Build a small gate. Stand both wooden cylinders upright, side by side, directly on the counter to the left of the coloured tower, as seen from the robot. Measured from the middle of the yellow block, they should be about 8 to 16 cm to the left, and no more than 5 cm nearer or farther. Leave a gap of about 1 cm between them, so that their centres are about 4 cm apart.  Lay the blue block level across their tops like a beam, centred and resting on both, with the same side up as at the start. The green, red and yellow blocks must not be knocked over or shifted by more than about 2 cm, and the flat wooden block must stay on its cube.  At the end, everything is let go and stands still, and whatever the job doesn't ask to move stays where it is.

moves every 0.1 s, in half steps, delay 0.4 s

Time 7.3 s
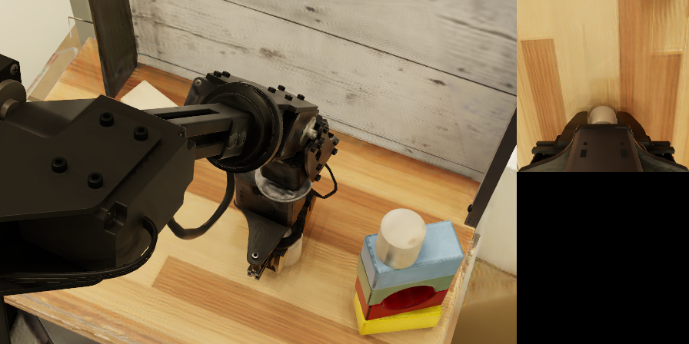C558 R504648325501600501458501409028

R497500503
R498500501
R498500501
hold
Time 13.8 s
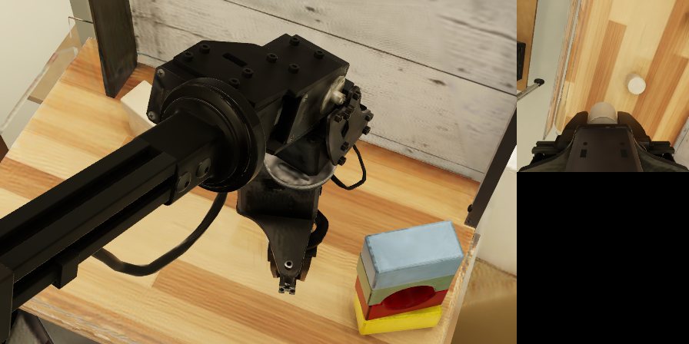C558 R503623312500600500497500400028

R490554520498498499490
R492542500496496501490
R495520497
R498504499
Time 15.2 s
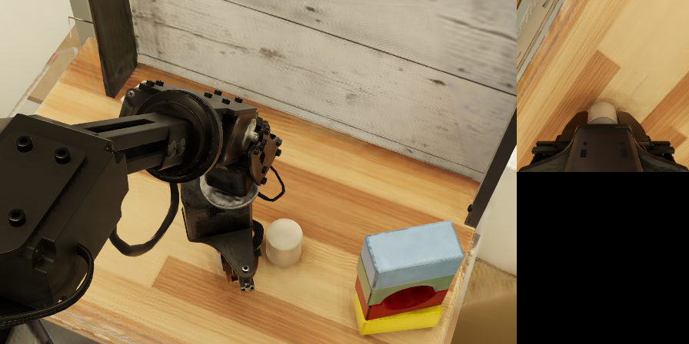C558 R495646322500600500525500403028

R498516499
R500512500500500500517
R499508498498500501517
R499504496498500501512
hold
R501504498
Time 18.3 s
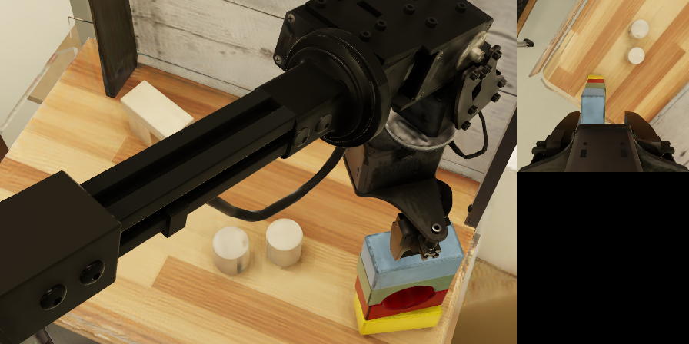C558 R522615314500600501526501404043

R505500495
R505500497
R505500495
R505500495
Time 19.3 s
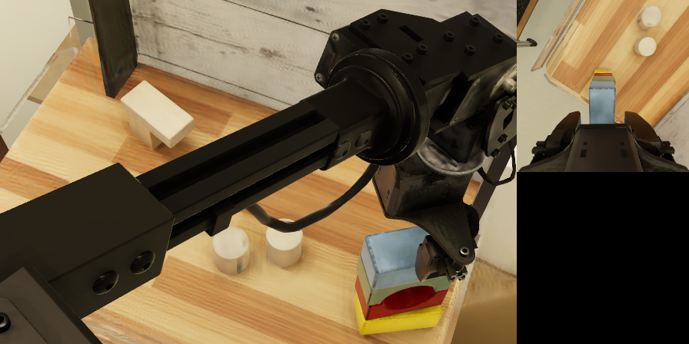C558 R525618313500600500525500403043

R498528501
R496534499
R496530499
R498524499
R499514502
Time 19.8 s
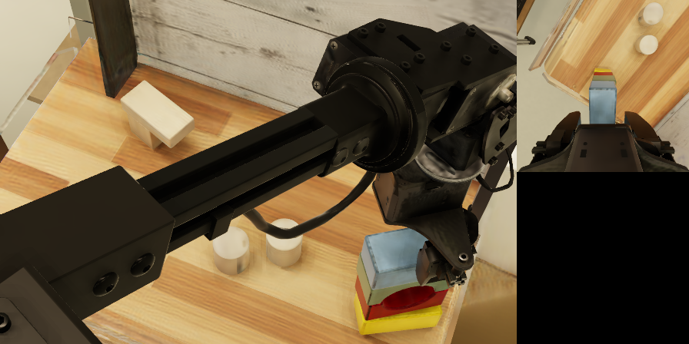C558 R526620313501600501525501403043

R498510501
R498504501499500502477
R498502499499500502477
R498502501499500502486
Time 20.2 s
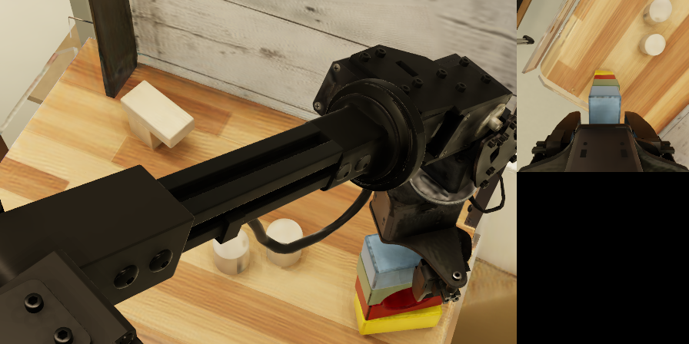C558 R526625312502600501525500403043

R498502501499500502492
R499502502499500502492
R498502499499500502492
hold
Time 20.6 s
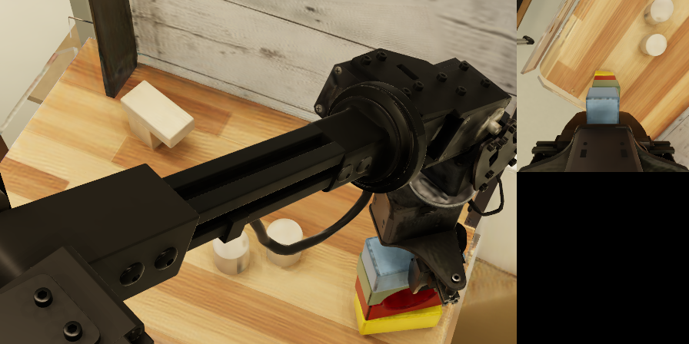C558 R526626312501600501525500403028

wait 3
R500480506501498498490
R499460512502498494490
R470464519
R450470526501500498490
R421492541
R405506551504498499490
R403534544502496499490
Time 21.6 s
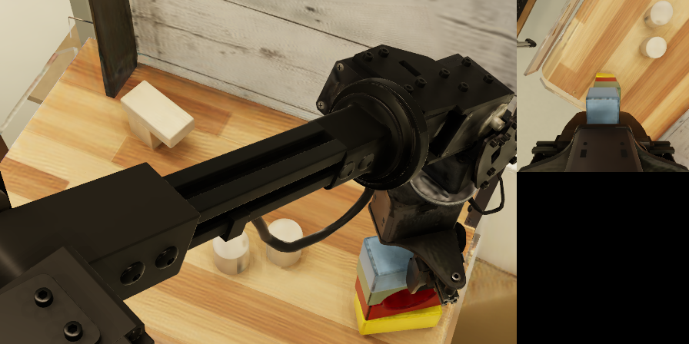C558 R525625312500600499525499403028

R409550538501496498490
R432554521
R453552512
R476542504
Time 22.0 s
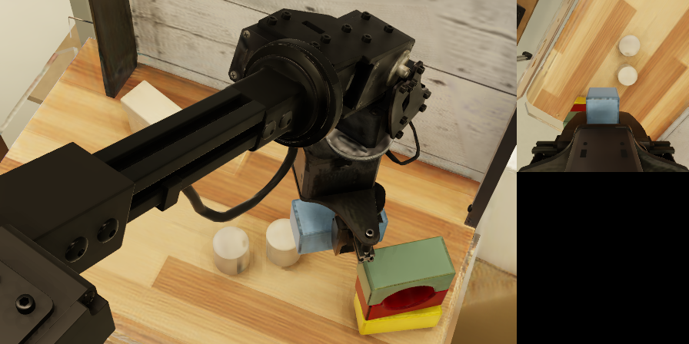C558 R511626319499600498521498402028

R489530501500496500490
R497512503
R498502501
R498498501
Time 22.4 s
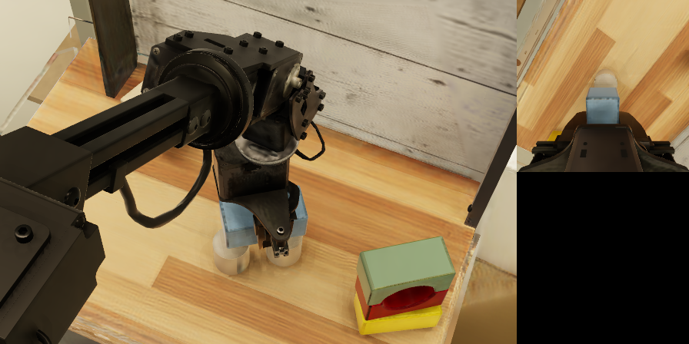C558 R500635323500600500523500403028

R499496504
R499498504
R498496506
R499496504
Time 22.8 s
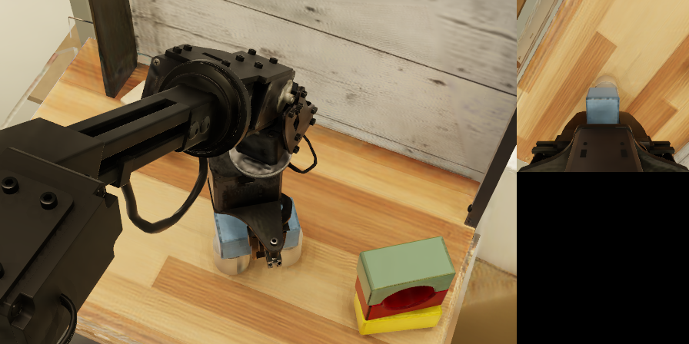C558 R500638323500600499523499403028

hold
hold
hold
R499504502
R500508500
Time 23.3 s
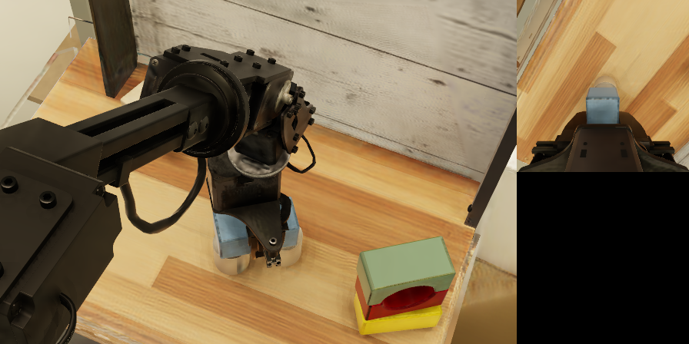C558 R499638324500600500523500403028

R500510500
R499514498
R499510498498502501516
R497506497498500501516
R499502498500500500512
hold
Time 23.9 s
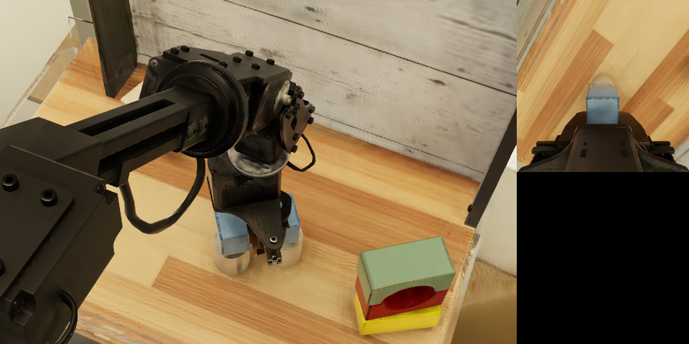C558 R500639324501600501524501403028

R499502498
hold
hold
hold
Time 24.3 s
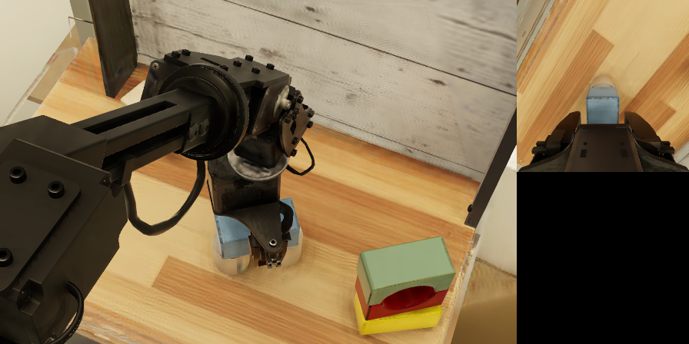C558 R499640324501600501523501403043

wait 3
R509486505501502498500
R520468512503504497500
R516458509
R509454505
R504442499
R503428497
R503430497
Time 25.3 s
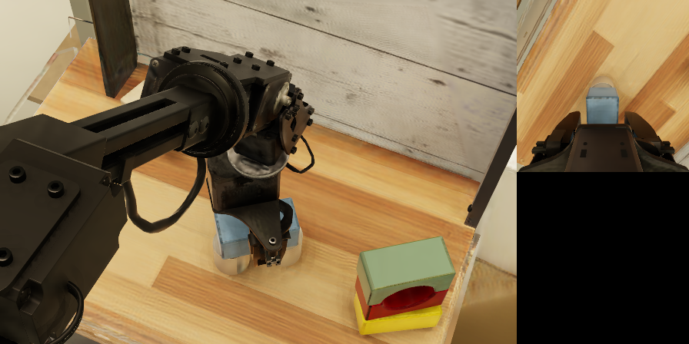C558 R499639325500600500524500403043

R503440495
R505464495
R507482496
R507494496
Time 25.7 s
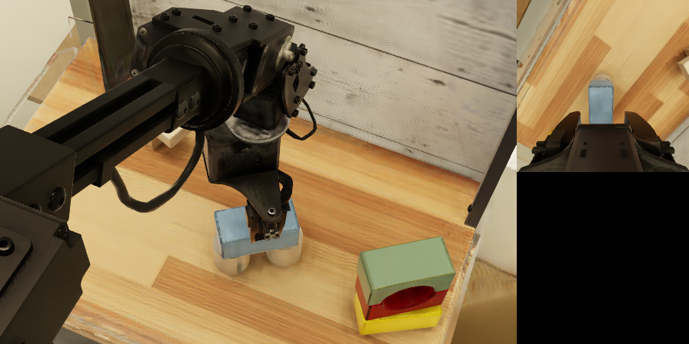C558 R499630325499600499524500403043

R507494496
R507492496
R505494495
R505494497
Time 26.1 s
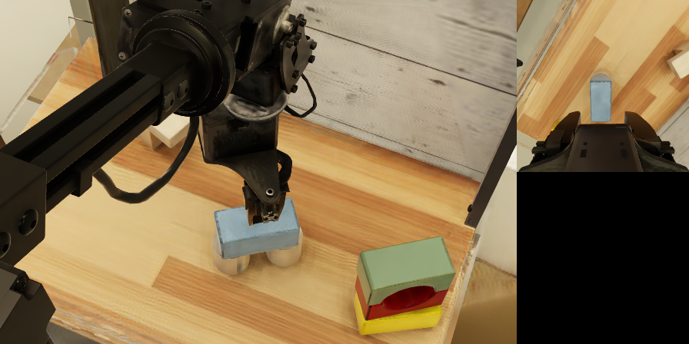C558 R498624325499600501524501403043

R502496499
hold
hold
hold
hold
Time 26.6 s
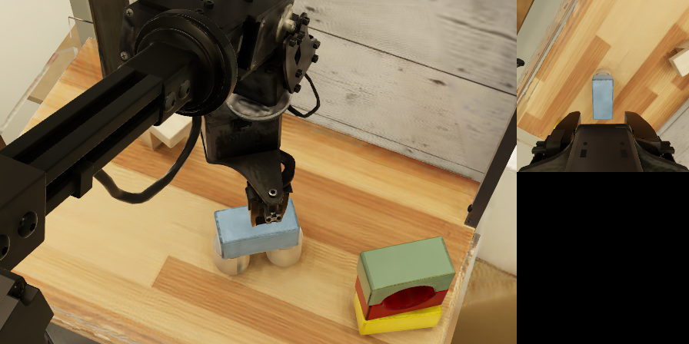C558 R499623324500600500523500403043

hold
hold
hold
hold
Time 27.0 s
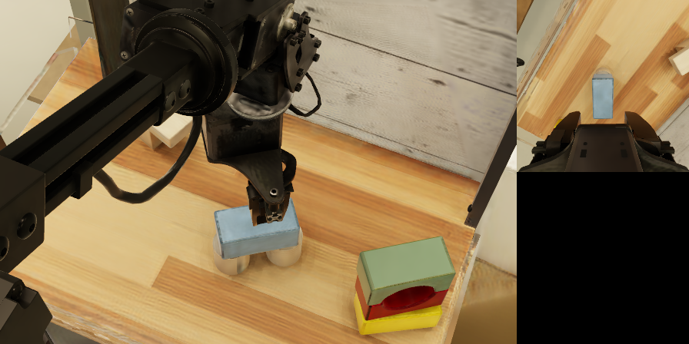C558 R499623324500600500523500403043

hold
hold
hold
hold
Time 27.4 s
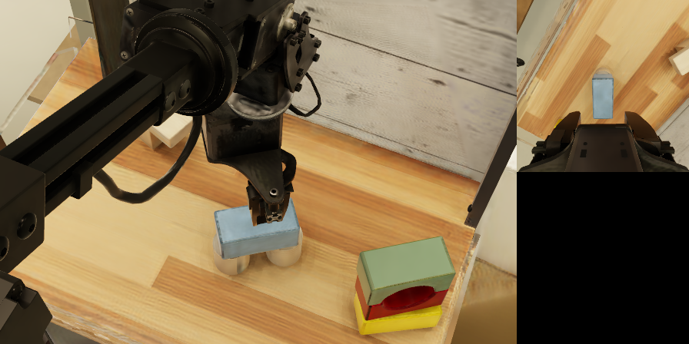C558 R499623324500600500523500403043

hold
hold
hold
hold
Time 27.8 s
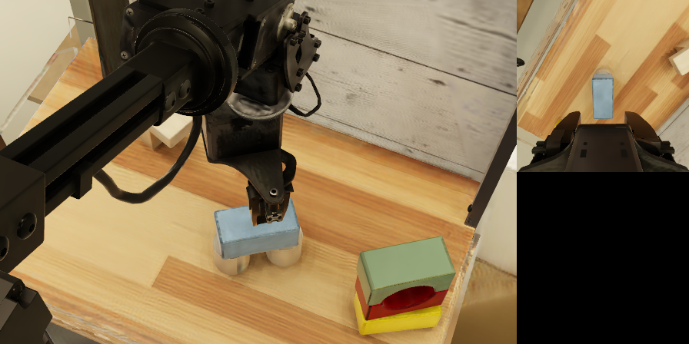C558 R499623324500600500523500403043

done
